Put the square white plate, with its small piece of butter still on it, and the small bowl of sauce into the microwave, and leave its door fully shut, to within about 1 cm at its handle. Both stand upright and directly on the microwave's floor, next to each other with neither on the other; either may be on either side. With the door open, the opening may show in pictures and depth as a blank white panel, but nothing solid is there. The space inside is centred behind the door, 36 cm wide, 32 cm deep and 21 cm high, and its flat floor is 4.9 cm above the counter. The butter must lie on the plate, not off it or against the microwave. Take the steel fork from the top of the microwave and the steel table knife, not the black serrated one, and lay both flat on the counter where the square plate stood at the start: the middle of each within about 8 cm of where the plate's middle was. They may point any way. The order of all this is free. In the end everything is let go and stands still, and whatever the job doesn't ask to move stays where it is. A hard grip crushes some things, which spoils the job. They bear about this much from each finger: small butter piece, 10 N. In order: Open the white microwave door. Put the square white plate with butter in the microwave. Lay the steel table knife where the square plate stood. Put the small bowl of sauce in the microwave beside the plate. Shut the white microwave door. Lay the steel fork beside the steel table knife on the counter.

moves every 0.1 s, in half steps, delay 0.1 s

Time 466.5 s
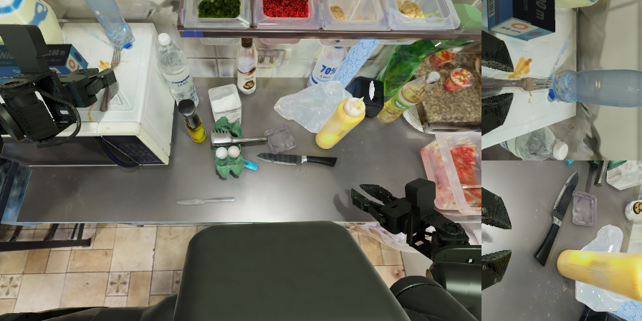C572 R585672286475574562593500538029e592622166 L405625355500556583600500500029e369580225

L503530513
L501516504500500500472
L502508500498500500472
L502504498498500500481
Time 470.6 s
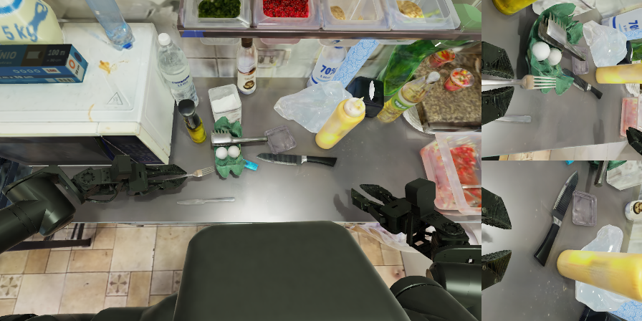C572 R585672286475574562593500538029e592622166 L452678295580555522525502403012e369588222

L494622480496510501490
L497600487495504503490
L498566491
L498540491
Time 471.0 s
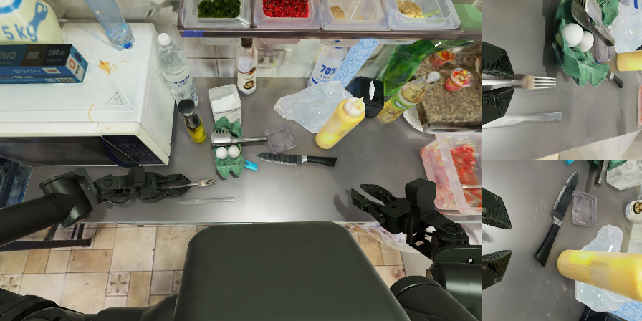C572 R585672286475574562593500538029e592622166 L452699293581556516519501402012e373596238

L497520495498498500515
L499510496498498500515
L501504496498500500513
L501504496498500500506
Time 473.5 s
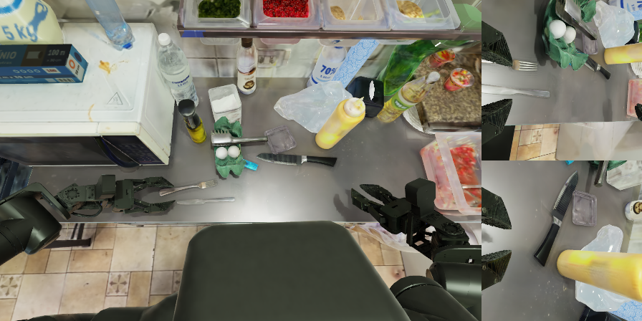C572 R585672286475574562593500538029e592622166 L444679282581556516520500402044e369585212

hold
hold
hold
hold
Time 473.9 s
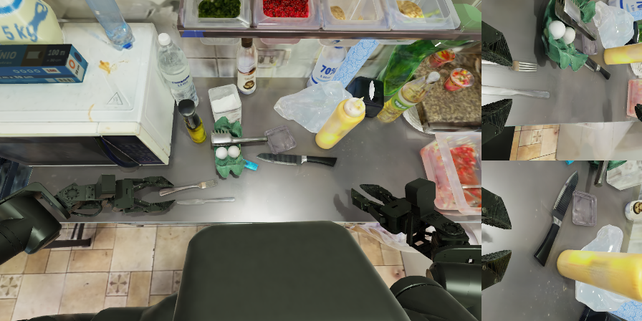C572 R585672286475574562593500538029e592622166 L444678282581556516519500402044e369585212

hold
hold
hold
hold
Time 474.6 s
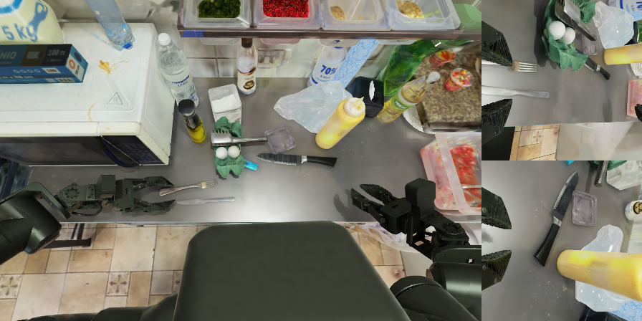C572 R585672286475574562593500538029e592622166 L444678282581556516520500402044e369585212

done
